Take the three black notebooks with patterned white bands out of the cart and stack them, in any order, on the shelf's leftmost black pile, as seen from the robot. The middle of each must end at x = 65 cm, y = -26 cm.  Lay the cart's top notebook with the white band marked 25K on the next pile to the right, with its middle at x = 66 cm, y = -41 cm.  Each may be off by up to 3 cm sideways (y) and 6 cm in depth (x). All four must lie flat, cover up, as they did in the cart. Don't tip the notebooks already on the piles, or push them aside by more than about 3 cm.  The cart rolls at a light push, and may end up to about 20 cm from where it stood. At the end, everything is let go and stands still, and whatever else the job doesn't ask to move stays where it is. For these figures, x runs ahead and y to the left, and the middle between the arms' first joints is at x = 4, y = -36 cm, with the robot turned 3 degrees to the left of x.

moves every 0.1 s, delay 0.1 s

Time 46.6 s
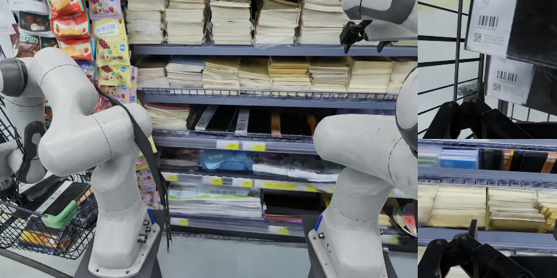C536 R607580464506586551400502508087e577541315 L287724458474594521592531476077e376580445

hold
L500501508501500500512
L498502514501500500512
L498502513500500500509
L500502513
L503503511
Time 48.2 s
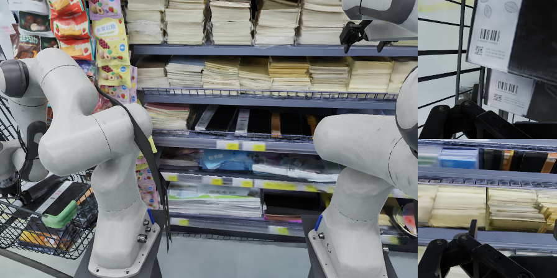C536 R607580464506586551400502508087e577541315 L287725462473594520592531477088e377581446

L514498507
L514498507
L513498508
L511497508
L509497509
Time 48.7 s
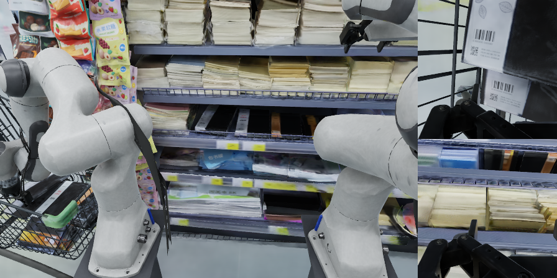C536 R607580464506586551400502508087e577541315 L289725461473594519592532476088e377581446

L508497509503501499500
L507498509503501499500
L506498509503501499500
L506499509
L506499509
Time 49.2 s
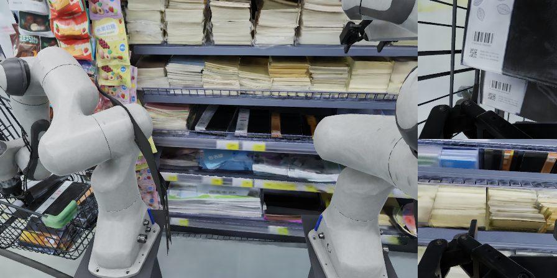C536 R607580464506586551400502508087e577541315 L289725461472594519591532475088e378580447

L505499509
L505499509502500498500
L505499509502500498500
L505499509502500498500
L505499509502500498500
L505499509502500498500
L505499509502500498500
L504499509506499497500
L503498509509498496500
L503494510513498495494
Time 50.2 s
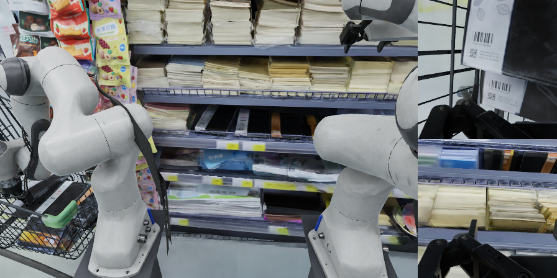C536 R607580464506586551400502508087e577541315 L290725461472594520592532477088e377579446

L504490510516498494494
L504485512517499495493
L502481513516499496500
L500476513515499497500
L499473515514499497500
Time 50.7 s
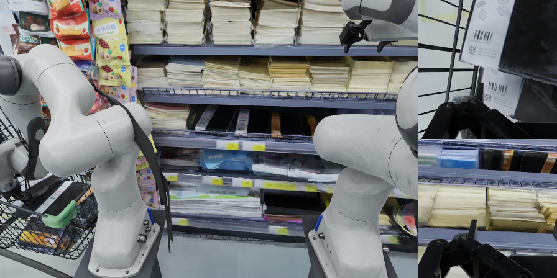C536 R607580464506586551400502508087e577541315 L291722461475591532594531484079e375575442

L501470518512499498500
L502468520510500499500
L503472522509508502500
L502476520507515505500
L500481516506521507500
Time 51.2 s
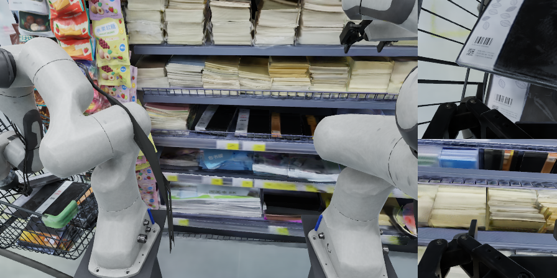C536 R607580464506586551400502508087e577541315 L292713468476588542592534482079e375568439

L499484514505523509500
L499485513505525510500
L498486511503525511500
L498486507502525512500
L500486506502526512500
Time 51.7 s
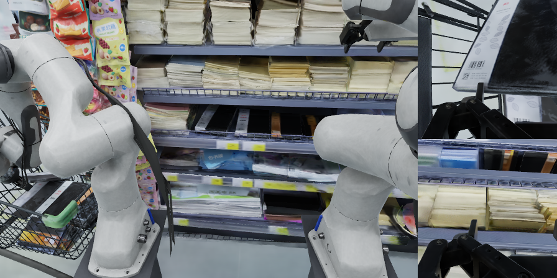C536 R607580464506586551400502508087e577541315 L293709476480583552578545458080e375564438

L501486504502525513493
L500486502501525514493
L500485500501524515489
L499484499501523516494
L499485497501523516488
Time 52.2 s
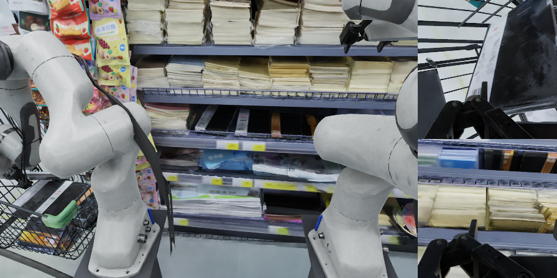C536 R607580464506586551400502508087e577541315 L297705481484579559553557437066e376562437

L499485497500522517493
L499486496500522517487
L498486496500521518492
L497486497501521518485
L496483500502521518491
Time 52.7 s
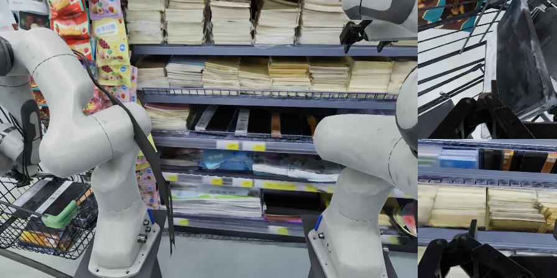C536 R607580464506586551400502508087e577541315 L301703482486577562520564426049e378559437

L496482502501520518484
L496479507501520518490
L496479507500520518461
L496479510500520518468
L495481510501514513471
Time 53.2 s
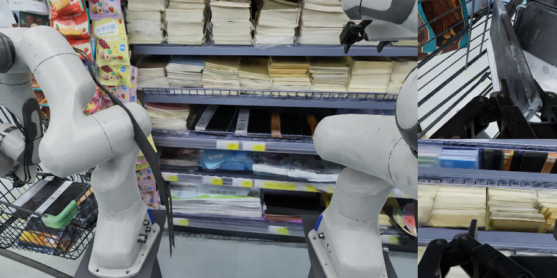C536 R607580464506586551400502508087e577541315 L303702480486577563487561422020e379558437

L494481512503509508480
L500500500500500500481
L500500500500500500481
hold
hold
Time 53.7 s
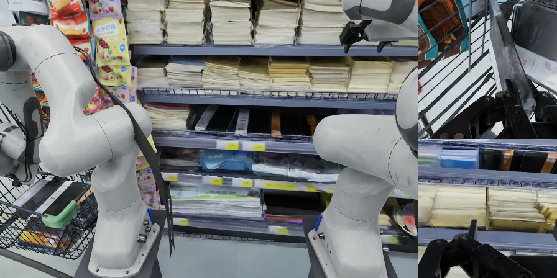C536 R607580464506586551400502508087e577541315 L303701481485576563485562423018e379557437

hold
hold
L499501499499501500514
L499501499499501500505
L499501499499501500505
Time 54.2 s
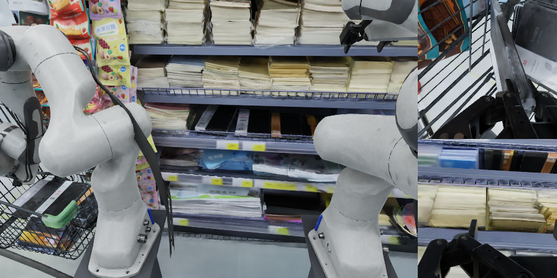C536 R607580464506586551400502508087e577541315 L304701482486576564485562423026e380557437

L497501497
L495499498
L495499498
L495499498
L495499498
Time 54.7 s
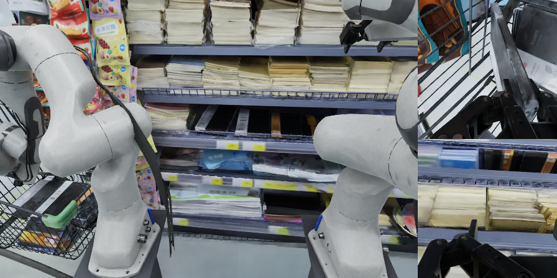C536 R607580464506586551400502508087e577541315 L304701481486576563484561422023e380557438

L494499498
L495499498
L495500498
L493502499502500497500
L489503500503501494500
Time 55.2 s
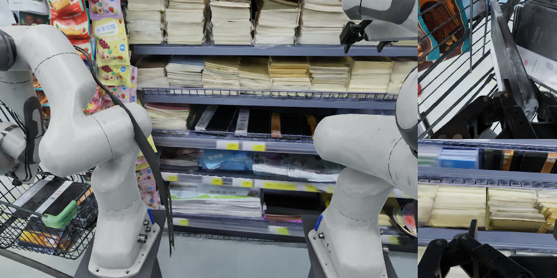C536 R607580464506586551400502508087e577541315 L303701482486576563484561423023e379557437

L485505502504502492500
L482506503505502491500
L485508503503501494500
L490508503502501496500
L496508504501500498477
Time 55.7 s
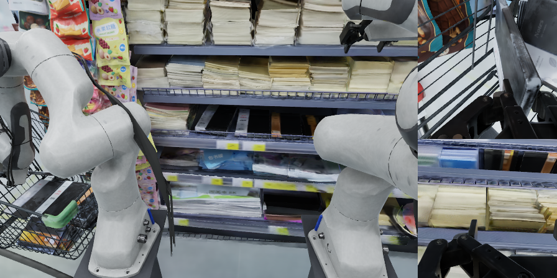C536 R607580464506586551400502508087e577541315 L298701481494574566488566425023e376560435

L499506505501500499477
L500505504501500499481
L501505505500500499485
L501505505500500499485
L501505505500500500485
L501505505
L501505505
L501505505
L501505505
L506504502
L511503500
L516502498
L520501496
L520501496
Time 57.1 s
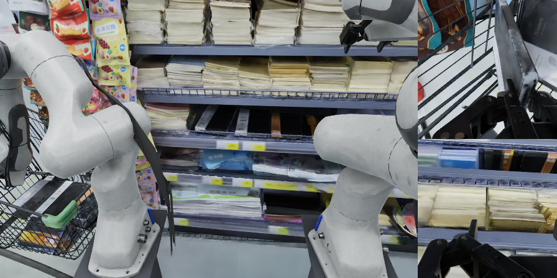C536 R607580464506586551400502508087e577541315 L298701481494574567489566426015e375561435

L522497497499502504490
L523494499498503508490
L522490501497504512490
L521486503496504514490
L518486503496504512490
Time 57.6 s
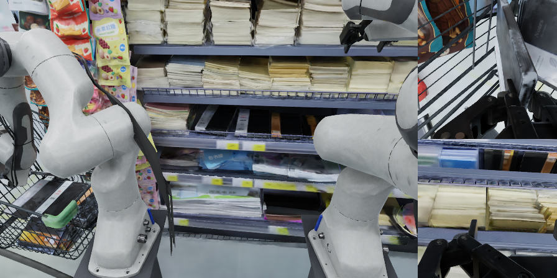C536 R607580464506586551400502508087e577541315 L300701481490573567484565426015e376559436

L516487503497504509490
L513487503498504506490
L511488502498504505490
L511488502499503505490
L511488502499503505490
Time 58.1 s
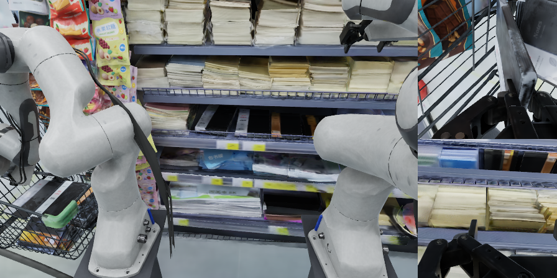C536 R607580464506586551400502508087e577541315 L301700482487574566481563425015e379557437

L510489502499503504490
L507490501499502503490
L503494498
L499498495
L496502493
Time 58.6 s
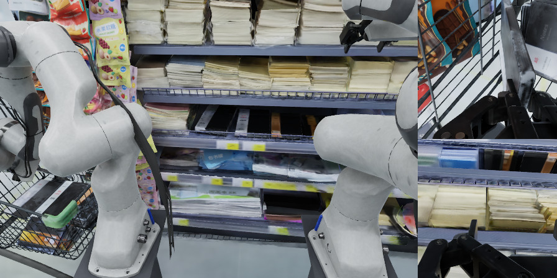C536 R607580464506586551400502508087e577541315 L305696484487575565475561425014e381554437

L495503494
L494503496
L494502499
L496502501
L497502503
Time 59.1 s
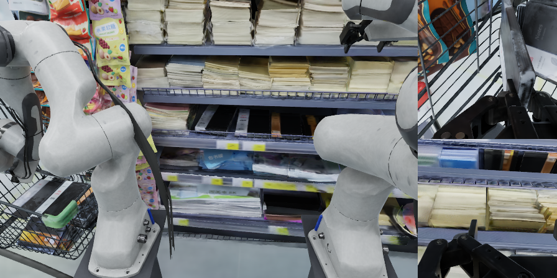C536 R607580464506586551400502508087e577541315 L304697481486575565476561424014e381553436

L498502504
L498502504
L498502503
L498503501
L499503500
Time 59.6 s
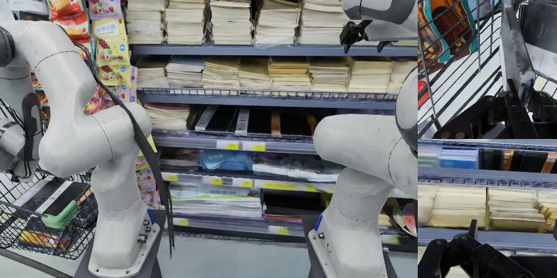C536 R607580464506586551400502508087e577541315 L304696482486575565476561425014e381553436

L499503500
hold
hold
hold
hold
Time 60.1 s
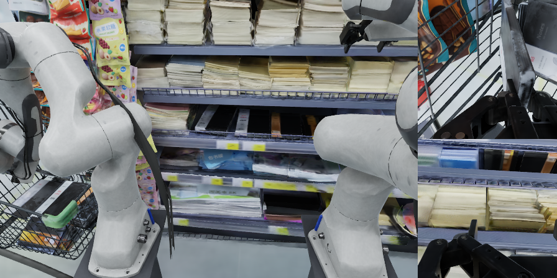C536 R607580464506586551400502508087e577541315 L304697482486575565477562425014e381553436

hold
L500491493497501501490
L500483486495501502490
L496467478490502504490
L494453472486502506490
L500450474486509507490
L507453477487516506490
L514461478488522505490
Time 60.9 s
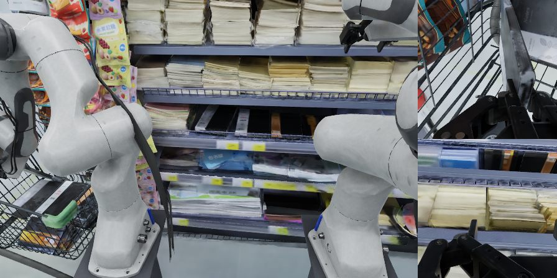C536 R607580464506586551400502508087e577541315 L299686476486581557467551421014e384548434

L515467477488524505490
L517470478488525505490
L518470480489526505490
L519469481489526505490
L519469481489527505490
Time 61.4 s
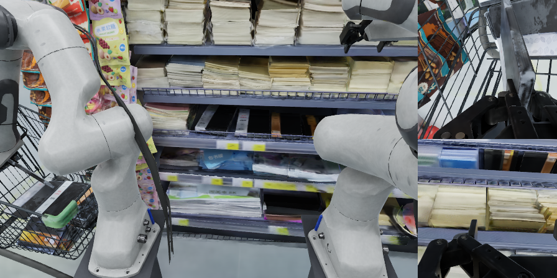C536 R607580464506586551400502508087e577541315 L301677469497588547441536428014e389540430

L520468482489527505490
L521467482490528505490
L522467483490528504490
L523467483490528504490
L525466484490528504490
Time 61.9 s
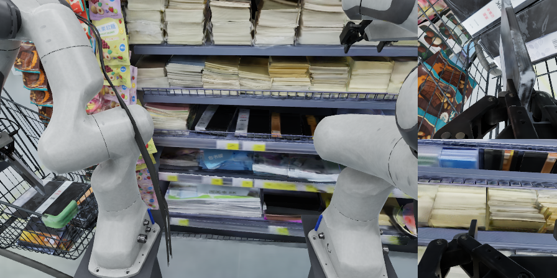C536 R607580464506586551400502508087e577541315 L306668463506594532419524446014e394534427

L526466486490529503490
L529466488491529502490
L530466488491529502490
L531466488491529502490
L533466489491529501490
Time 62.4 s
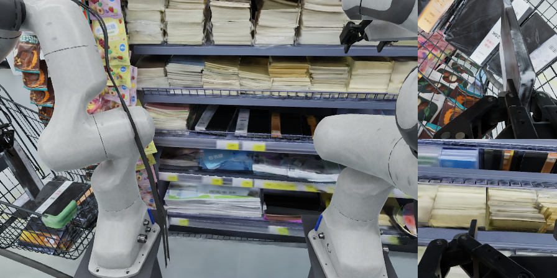C536 R607580464506586551400502508087e577541315 L313659458513598514405516473014e401528423

L535465490492530500490
L536465490493530500490
L538465489493530499490
L540465489494530499490
L543465489495531498490
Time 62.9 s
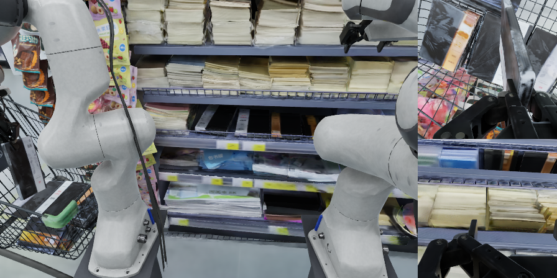C536 R607580464506586551400502508087e577541315 L324648454516599496401516504014e408522415

L544464490496531498490
L546464489497531497490
L548464489498531497490
L550464489499532496490
L551464490500532496490
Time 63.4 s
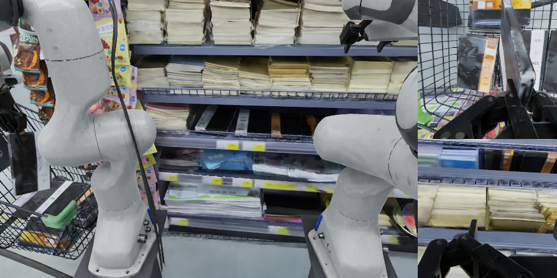C536 R607580464506586551400502508087e577541315 L338637450517597482409522536014e415516402

L551464490501532497490
L551464490501533498490
L551465489502533498490
L551465489502533499490
L550467489503533500490
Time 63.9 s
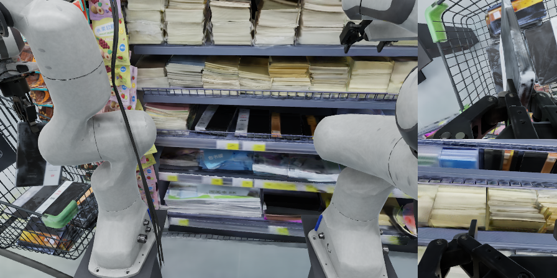C536 R607580464506586551400502508087e577541315 L355626447514596474429528564014e422514383

L550468489503533500490
L549470489503533501490
L548472490502533502490
L535479492502526502490
L535481493502526502490
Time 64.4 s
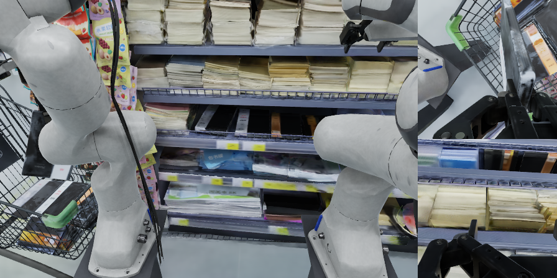C536 R607580464506586551400502508087e577541315 L372615443506596471455528585014e427516365

L536482493502527502490
L528486495502523502490
L532486496502524503490
L536486495501527503490
L529488496501523503490
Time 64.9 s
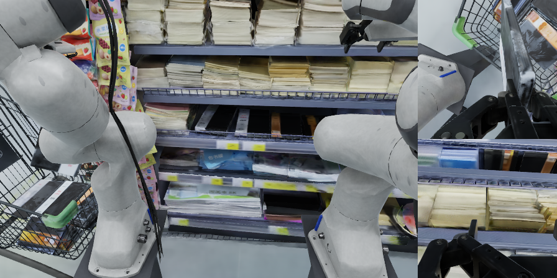C536 R607580464506586551400502508087e577541315 L384611442499596471477528593014e429521353

L530489497501523504490
L527490497501523503490
L527491497501522503490
L519493498501518503490
L517494499501516502490
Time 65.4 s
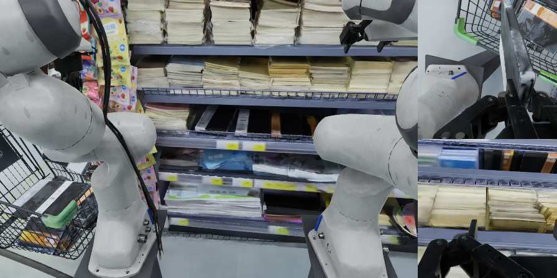C536 R607580464506586551400502508087e577541315 L395608441492596472497528596014e429525345

L515495499501515502490
L514496500501514502490
L514496500501513502490
L513496500500512502490
L512496500500512502490
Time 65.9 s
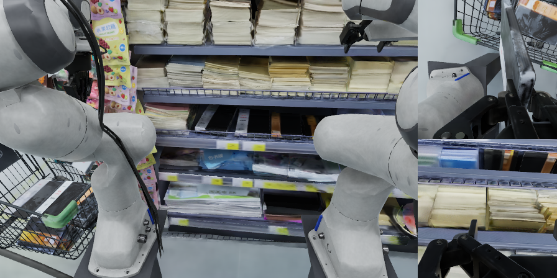C536 R607580464506586551400502508087e577541315 L400607440488596473507528596014e427527341

L512496501500512501490
L512496501501511501490
L510496501501510501490
L508496501501508501490
L506496501501507500490
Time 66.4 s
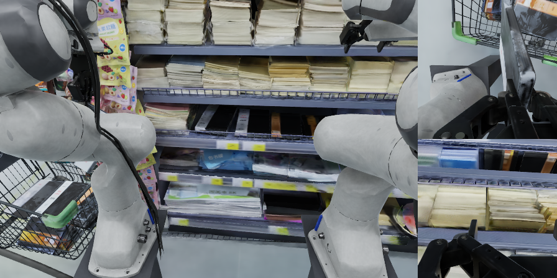C536 R607580464506586551400502508087e577541315 L403607440486595474513528595014e426529340

L504497501501506500490
L504497501500506500490
L504497501500505500490
L504497501500504501490
L502498501501503501490
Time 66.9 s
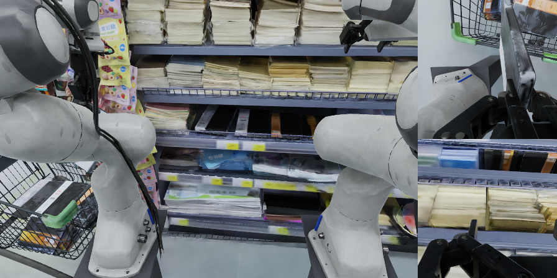C536 R607580464506586551400502508087e577541315 L403607440485596475516528595014e426529339

hold
hold
hold
hold
hold
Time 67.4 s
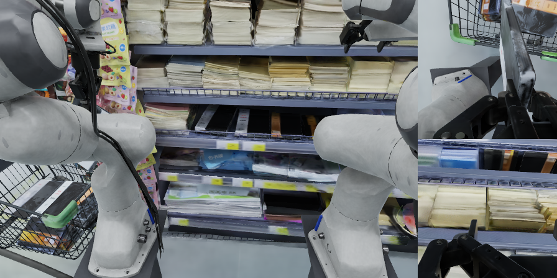C536 R607580464506586551400502508087e577541315 L404606440484596476518527595014e425530338

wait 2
L498500500
hold
L513500500499507500490
L529500500498515501490
L530499500499514501490
L539500498498518500490
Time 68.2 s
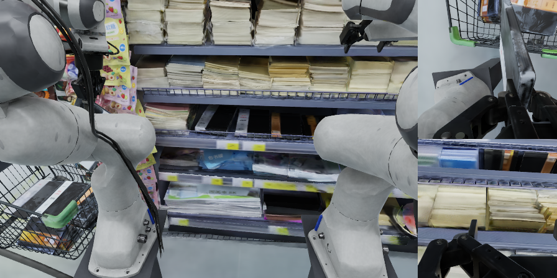C536 R607580464506586551400502508087e577541315 L408606441480595476526529592014e424530338

L543500496497521499490
L535500496498516498490
L538502496497518499490
L542503495497520498490
L534503495497516498490
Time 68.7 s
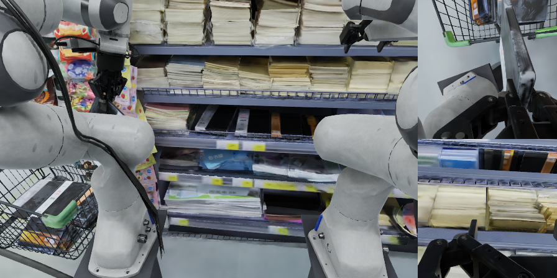C536 R607580464506586551400502508087e577541315 L421606441473594479547532582014e418531338

L538504494496518499490
L541504494495521500490
L534504495496516499490
L538505494495518500490
L541507495494520501490
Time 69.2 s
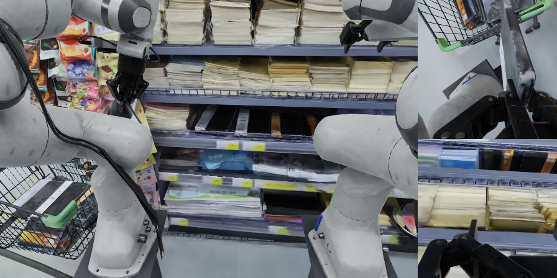C536 R607580464506586551400502508087e577541315 L433608440468593483565534568014e413531340

L533507496495516500490
L537509497495518501490
L541511497495521502490
L548514498495524502490
L552517499496526503490
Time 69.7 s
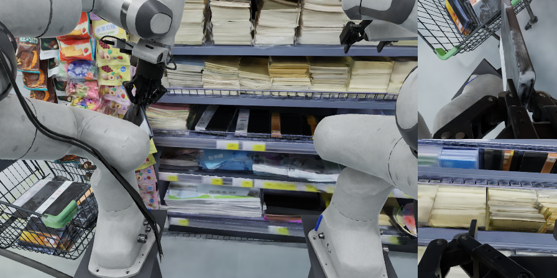C536 R607580464506586551400502508087e577541315 L445610437460591489578540548014e410528346

L552519502496527503490
L551520503496527504490
L549520506497527504490
L547519508498527504490
L545518513499527505490
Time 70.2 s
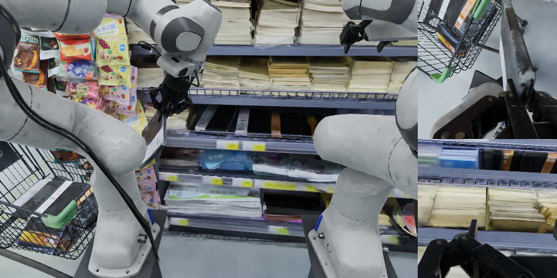C536 R607580464506586551400502508087e577541315 L461616437453588502587546517014e411523355

L542517517501527505490
L541517521502527506490
L540517523502527506490
L539517525503527507490
L539518526503527507490
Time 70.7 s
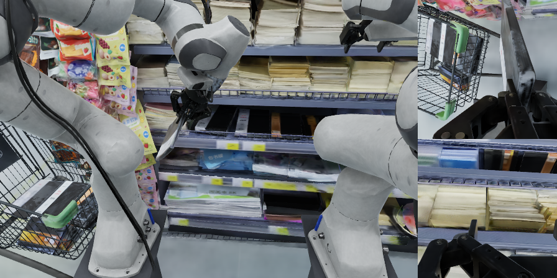C536 R607580464506586551400502508087e577541315 L474622444451584523584552489014e417518364

L538518528503526508490
L537519528503526509490
L536520529503525510490
L536521530503525511490
L535523532503524513490
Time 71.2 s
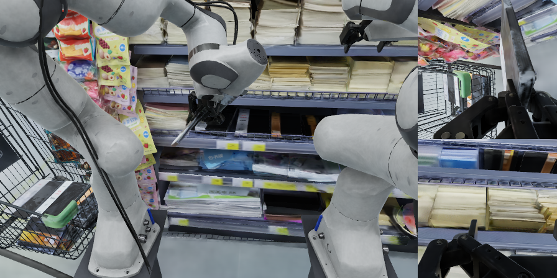C536 R607580464506586551400502508087e577541315 L484627455453575546569564466014e427515372

L533525534503523513490
L531528537503521514490
L529531538503520515490
L522526528502513510490
L521530528503511510490
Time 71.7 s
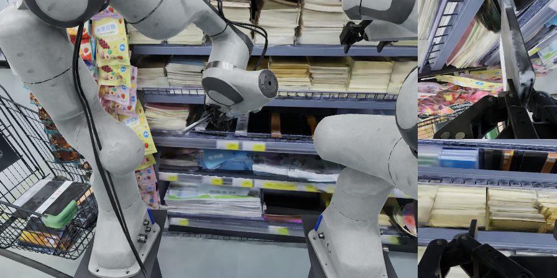C536 R607580464506586551400502508087e577541315 L493633467456562565542578454014e441513385

L520531531505511511490
L516526526505509509490
L513529528506508510490
L512531531508508512490
L509526527507506510490
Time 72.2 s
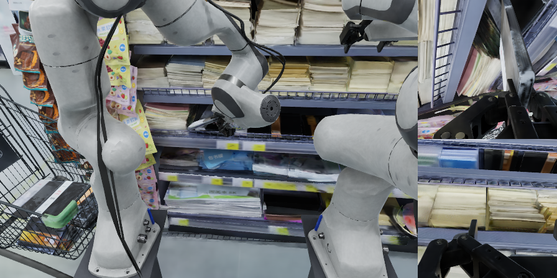C536 R607580464506586551400502508087e577541315 L498641478460550577522586455014e453516399

L509531528509507511490
L508534531511508513490
L505527525509506510490
L504531524511506510490
L505531525513508511490
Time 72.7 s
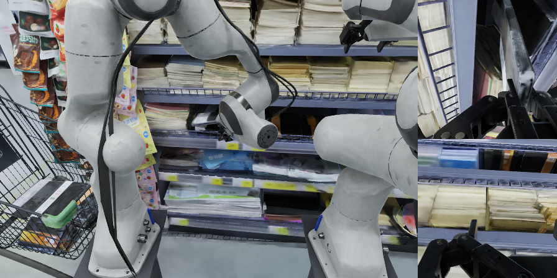C536 R607580464506586551400502508087e577541315 L501649488464535586504593464014e465524413

L506530529513506508490
L505532531510502505490
L503532535507499501490
L501529538506498500490
L500524538506497499490
